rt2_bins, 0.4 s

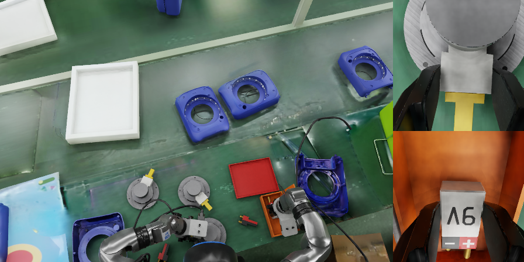R 234 -260 23, -3 1 -100, -16 99 1, 31. L 182 29 32, -9 -51 -86, -98 20 -1, 38. Camera 47 34 1167, 42 -2 -91, -6 -100 0

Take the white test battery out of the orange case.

0 127 133 167 126 126 105 255 141 125 171 108 98 133 255
